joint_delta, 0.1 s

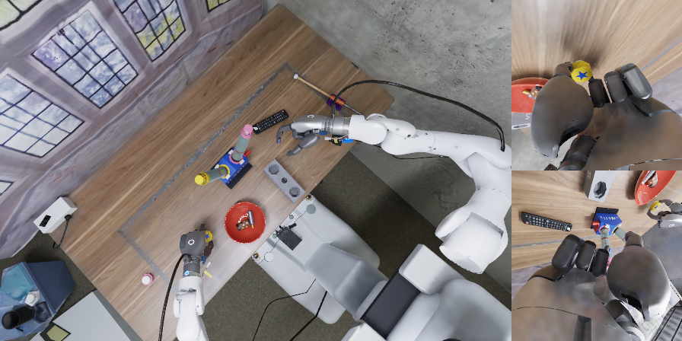R joints -76 -68 14 -135 20 -27 20, 477 -163 245, 2 70 -72, -95 23 20, 42, tips -52 -135 237, -48 -190 237, -17 -140 135, 2 -140 134, 18 -144 125. L joints 56 65 14 -101 34 -25 -23, 481 266 59, 0 0 -100, 95 -32 0, 40, tips -63 140 229, -62 192 229, -28 144 137, -6 147 132, 11 152 128. Camera 395 82 1123, 11 -13 -98, -74 -68 0

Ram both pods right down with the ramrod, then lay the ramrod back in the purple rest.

R434517558498480485507499r500500500 L500500500500500500500460i500500500l500500500
